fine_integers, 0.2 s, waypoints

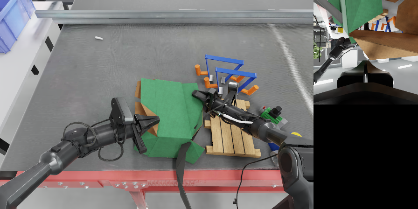R 439 -198 145, 73 66 -16, 0 24 97, 3. L 307 -33 219, 31 -94 -17, 95 31 0, 0. Camera 0 -9 746, 57 -5 -82, -10 -99 -1
43884,-19811,14542,6537,18987,14899,288,30656,-3259,21937,10782,14868,-9026,0

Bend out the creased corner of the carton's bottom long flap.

43885,-19812,14543,6531,18980,14900,0,31350,-2512,22929,10352,15025,-8588,0
